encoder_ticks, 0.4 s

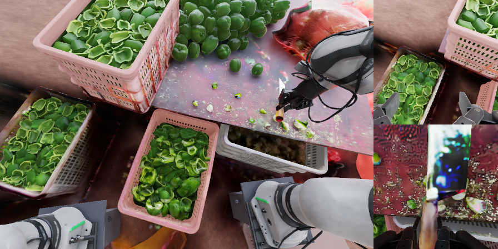R joints -15 -4 -6 -153 14 137 -13, 350 -488 117, -10 23 -97, -37 -91 -18, 28. L joints 9 -64 3 -163 -3 127 11, 346 442 399, 48 1 -88, 1 -100 -1, 89. Camera 87 -8 702, 36 -10 -93, -12 -99 6
1873,1997,1977,306,2212,3610,1904,28,2149,1316,2079,192,2017,3491,2173,89

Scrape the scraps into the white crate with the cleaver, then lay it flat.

1927,1953,2010,290,2322,3594,1918,0,2149,1316,2079,192,2017,3491,2173,89
